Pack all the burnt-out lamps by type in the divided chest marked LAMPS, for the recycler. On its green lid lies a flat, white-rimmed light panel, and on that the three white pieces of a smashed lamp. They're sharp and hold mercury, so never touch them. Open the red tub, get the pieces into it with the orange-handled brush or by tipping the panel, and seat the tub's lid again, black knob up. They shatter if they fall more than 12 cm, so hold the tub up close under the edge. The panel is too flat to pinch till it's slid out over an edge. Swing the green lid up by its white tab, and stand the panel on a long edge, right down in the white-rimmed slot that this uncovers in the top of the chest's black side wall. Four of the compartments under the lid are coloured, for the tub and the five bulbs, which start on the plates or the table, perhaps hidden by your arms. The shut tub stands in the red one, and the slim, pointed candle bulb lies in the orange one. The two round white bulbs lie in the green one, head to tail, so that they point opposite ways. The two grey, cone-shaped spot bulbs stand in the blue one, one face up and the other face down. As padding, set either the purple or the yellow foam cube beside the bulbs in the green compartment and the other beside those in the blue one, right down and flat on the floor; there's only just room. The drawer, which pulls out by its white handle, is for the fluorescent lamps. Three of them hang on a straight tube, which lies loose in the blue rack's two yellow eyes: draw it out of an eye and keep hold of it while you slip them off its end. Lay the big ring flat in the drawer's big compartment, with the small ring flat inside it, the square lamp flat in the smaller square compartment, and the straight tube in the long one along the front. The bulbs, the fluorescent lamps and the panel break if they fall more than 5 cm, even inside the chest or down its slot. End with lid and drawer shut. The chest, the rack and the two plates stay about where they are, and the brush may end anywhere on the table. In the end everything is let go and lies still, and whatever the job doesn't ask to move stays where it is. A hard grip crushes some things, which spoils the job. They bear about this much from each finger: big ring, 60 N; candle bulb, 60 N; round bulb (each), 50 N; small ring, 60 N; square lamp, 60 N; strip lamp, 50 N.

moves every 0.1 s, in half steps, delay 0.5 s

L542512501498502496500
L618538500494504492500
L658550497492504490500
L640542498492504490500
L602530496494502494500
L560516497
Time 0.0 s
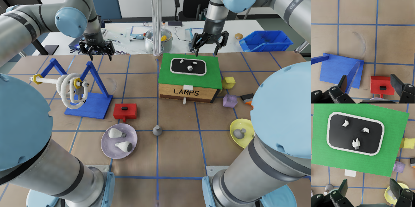C557 R558611389502600492600499505088 L428618395490599507600509504088

L530508499
L514504500
L506502502
hold
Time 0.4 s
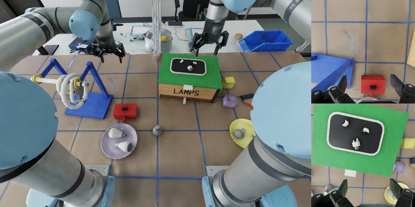C557 R558611389502600492600499505088 L442623394494600505600506502088

hold
hold
L500508494
L502532474500502498500
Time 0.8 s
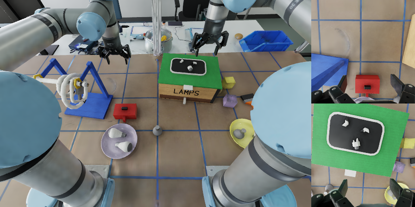C557 R558611389502600492600499505088 L448624394495600503600505501088

L503568446
L506606410498502496500
L508638376496504494500
L509660346496504494500
L509670326496504494500
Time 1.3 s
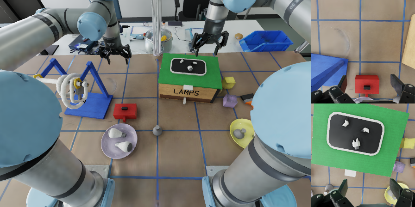C557 R558611389502600492600499505088 L448625394495600503600505501088

L507664320496502494500
L505644332496502494500
L504610364
L502572406
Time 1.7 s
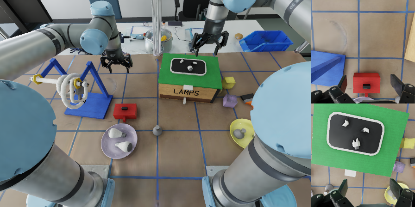C557 R558611389502600492600499505088 L449633387496600503600504501088

L501542444
L499522470
L500510486
L500504492
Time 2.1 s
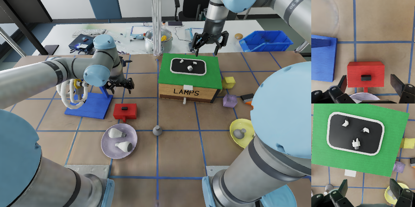C557 R558611389502600492600499505088 L450655365499600500600501499088

L500502496
hold
hold
hold
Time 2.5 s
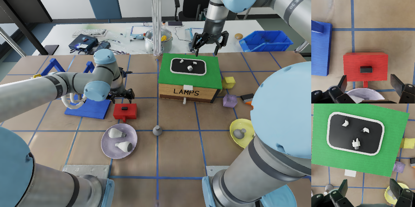C557 R558611389502600492600499505088 L450662356500600500600500499088

hold
hold
L500512500500500500467
L500524500500500500467
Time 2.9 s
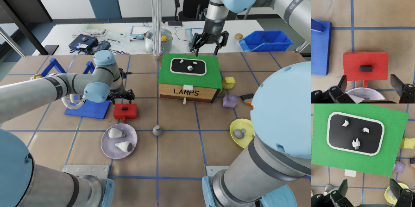C557 R558611389502600492600499505088 L450662356500600500600500499088

L498536500500500500467
L498544500
L498548500500500500476
L498550500500500500491
L498540500
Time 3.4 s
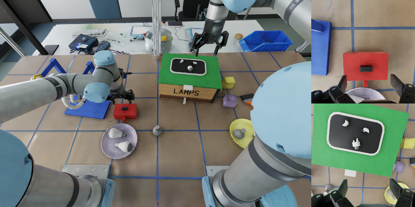C557 R558611389502600492600499505088 L450663356500600500600500499088

L498534500
L500530500
L500524500
L500520500
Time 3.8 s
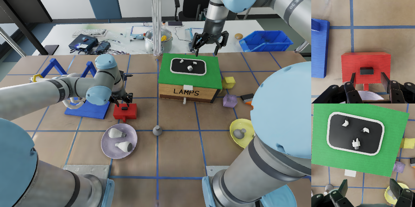C557 R558611389502600492600499505088 L450667356500600500600500499055

L500516500
L500510500
L498506500498498500460
L498504498498500500460
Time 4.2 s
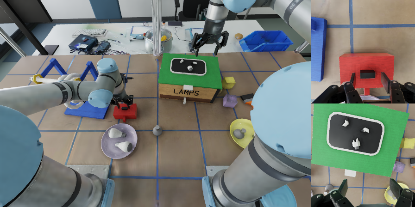C557 R558611389502600492600499505088 L450671356500600500600500499055

L498504498498500500460
hold
L500502500500500500460
L500500502500500500467
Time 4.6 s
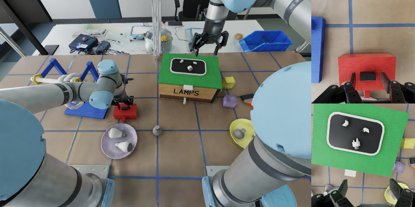C557 R558611389502600492600499505088 L450673356500600500600500499055

L500500500500500500467
L500500500500500500467
hold
hold
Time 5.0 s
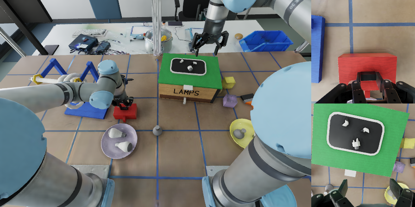C557 R558611389502600492600499505088 L450674356500600500600500499034

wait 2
L502464500
L502426500
L514392498
L526368498
L524392498
L520422498
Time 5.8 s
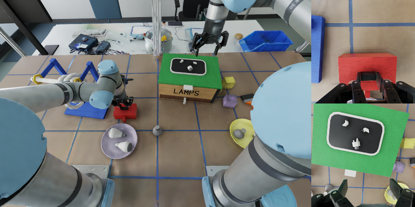C557 R558611389502600492600499505088 L450674356500600500600500499034

L512454498
L508476500
L504486500
L502492500
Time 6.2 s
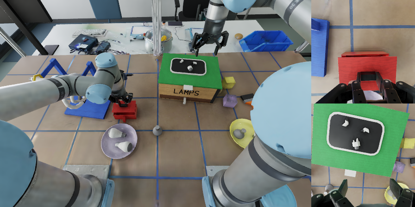C557 R558611389502600492600499505088 L451663355500600499600500499034

hold
hold
hold
L498504500
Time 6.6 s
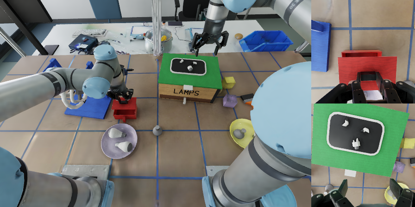C557 R558611389502600492600499505088 L453656355500600499600500499034

L498504500
L500504500
L500504500
L500504500
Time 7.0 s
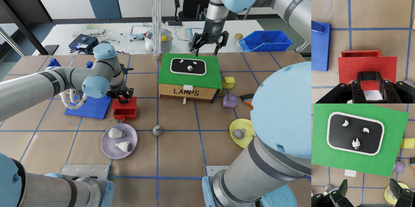C557 R558611389502600492600499505088 L453655355500600500600500499034

hold
hold
L520508500
L570528497
L638556488
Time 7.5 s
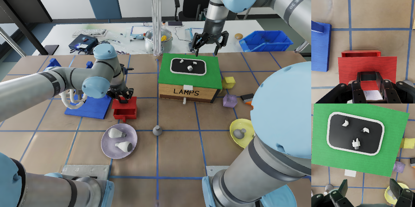C557 R558611389502600492600499505088 L453655355500600500600500499034

L696580475
L721594460
L699586455
L645562463
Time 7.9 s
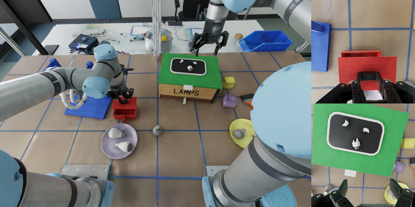C557 R558611389502600492600499505088 L454656355500600499600500499034

L592538474
L550520485
L524508494
L512502498
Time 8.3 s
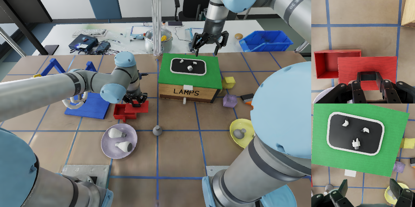C557 R558611389502600492600499505088 L470663354500600499600500499034

L506498500
hold
L498496502
L496498502
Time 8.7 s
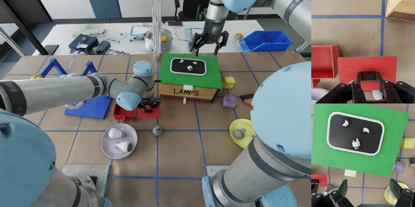C557 R558611389502600492600499505088 L487671349500600499600500499034

L496498502
L496498502
hold
hold
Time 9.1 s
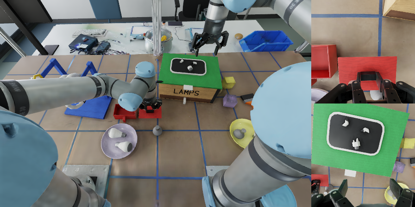C557 R558611389502600492600499505088 L488671349500600500600500499034

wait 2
L500512500
L502524498
L502536498
L500548496
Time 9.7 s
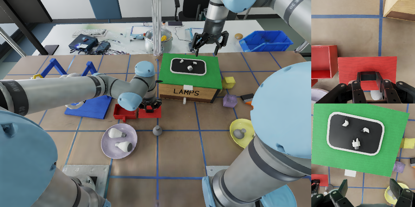C557 R558611389502600492600499505088 L488671349500600500600500499034

L500552496
L500554498
L500554498
L500554498
L500548498
L500542496
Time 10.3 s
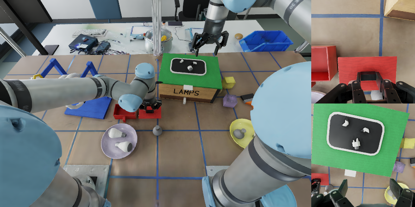C557 R558611389502600492600499505088 L488674349500600500600500499034

L500534496
L500528496
L500520496
L500514498
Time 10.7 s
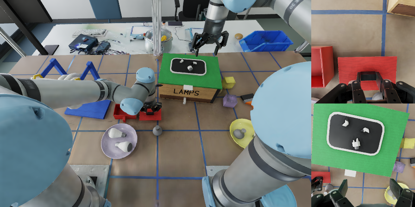C557 R558611389502600492600499505088 L488680349500600500600500499034

L500510498500500500522
L500506498500500500522
L500506498500500500522
L500504496500500502522
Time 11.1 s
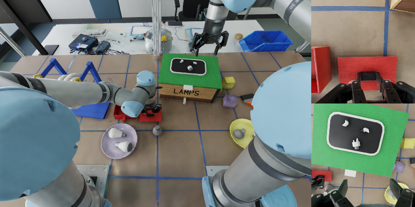C557 R558611389502600492600499505088 L488684349500600500600500499034

L500504496500500502521
L500504498500500502506
L500502498
hold
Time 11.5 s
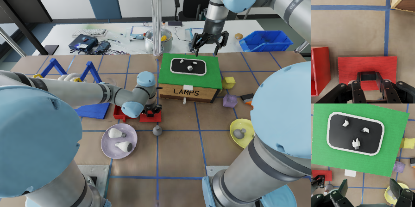C557 R558611389502600492600499505088 L488684349500600500600500499034

hold
hold
hold
hold
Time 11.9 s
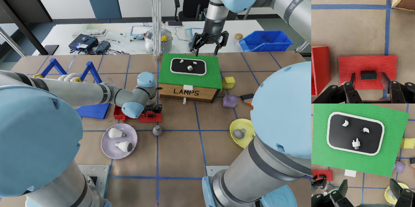C557 R558611389502600492600499505088 L488685349500600500600500499056

hold
L500452500
L500404500
L488376498500500498485
L478362498500500498485
L478394496500500498485
L482426498
L488458500500500500493
L494478500
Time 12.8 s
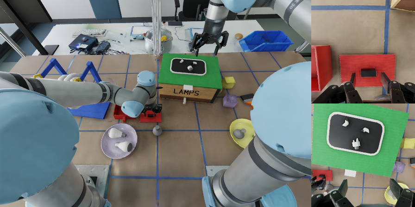C557 R558611389502600492600499505088 L488681349499600500600501499055

L498488502
L498492502
L500496502
hold
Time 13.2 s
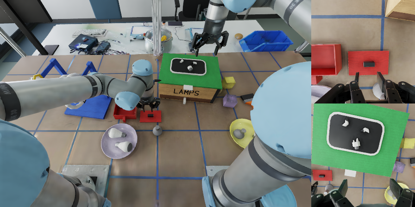C557 R558611389502600492600499505088 L485668348500600500600500499040

hold
hold
hold
L478502500
